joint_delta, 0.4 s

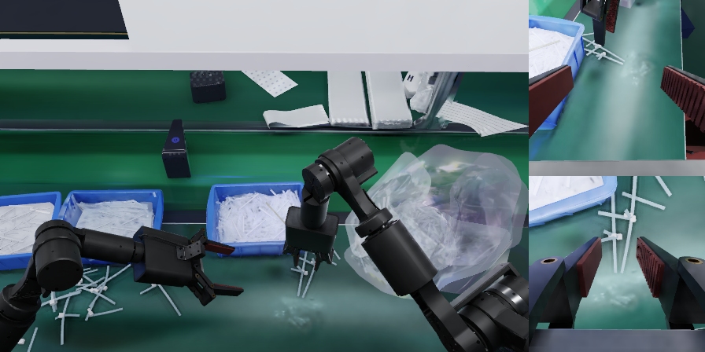R joints -33 101 87 -65 5 107 49, 507 -24 78, 13 -2 -99, -20 -98 0, 38. L joints 62 82 -83 -110 -52 79 23, 442 126 150, 20 -74 -65, -97 -26 0, 86. Camera 27 46 973, 63 3 -78, 4 -100 -1

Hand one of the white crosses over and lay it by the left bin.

R489486486529535478554503
